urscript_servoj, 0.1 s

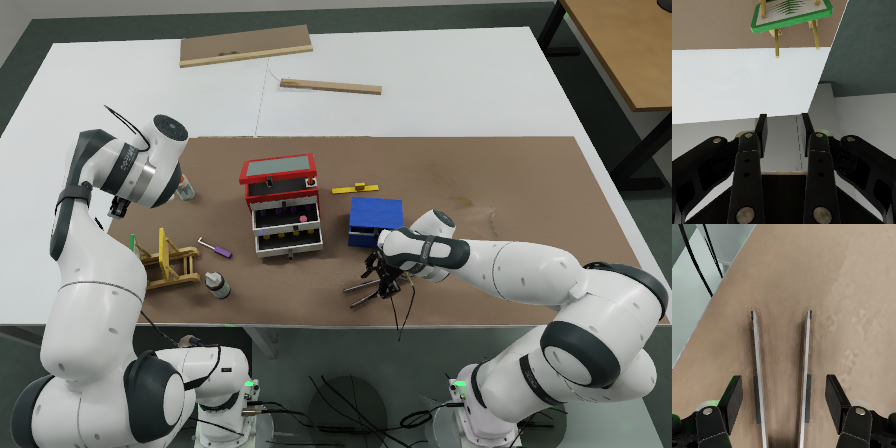R joints 38 -9 -1 -153 55 140 -119, 279 -48 42, -20 51 -84, 93 38 1, 68. L joints 0 -31 2 -130 45 95 89, 366 605 359, -6 68 -73, -100 -2 7, 34. Camera -143 49 1130, 51 0 -86, 0 -100 -1
servoj([0.6625, -0.1593, -0.0160, -2.6719, 0.9676, 2.4355, -2.0788]) # right
rq_move(57) # right
servoj([0.0010, -0.5497, 0.0421, -2.2644, 0.7922, 1.6663, 1.5542]) # left
rq_move(157) # left

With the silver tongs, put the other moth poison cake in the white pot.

servoj([0.6835, -0.0867, -0.0019, -2.6599, 1.0280, 2.4801, -2.1357]) # right
